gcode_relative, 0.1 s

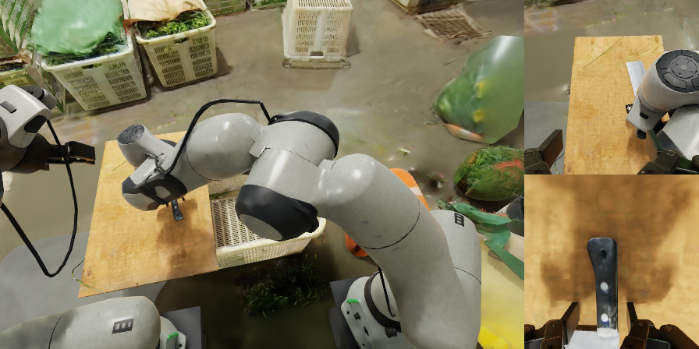R 433 251 365, -1 -2 -100, -21 98 -1, 53. L 345 366 742, 45 0 -89, 1 -100 0, 88. Camera -48 19 1205, 54 -9 -84, -17 -99 0

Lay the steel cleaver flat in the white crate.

T1 G91 G1 X1.5 Y0.3 Z-0.4 A0.0 B0.0 C0.0 S52.5
